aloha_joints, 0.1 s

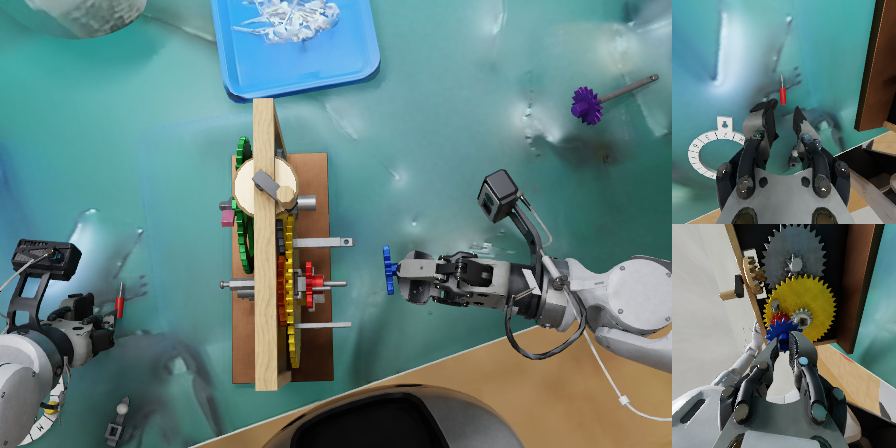R joints -79 -27 33 -104 46 -28 19, 294 -94 168, 45 89 -10, -16 -3 -99, 13. L joints 47 -24 -16 -101 14 10 -34, 360 279 59, 30 -26 -92, -38 -92 14, 19. Camera 233 5 946, 17 -5 -98, -30 -96 0
[0.826, -0.423, -0.277, -1.762, 0.250, 0.171, -0.589, 0.16, -1.383, -0.471, 0.576, -1.810, 0.795, -0.489, 0.338, 0.11]

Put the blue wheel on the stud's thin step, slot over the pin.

[0.826, -0.423, -0.277, -1.762, 0.250, 0.171, -0.589, 0.16, -1.443, -0.514, 0.587, -1.842, 0.810, -0.497, 0.285, 0.00]
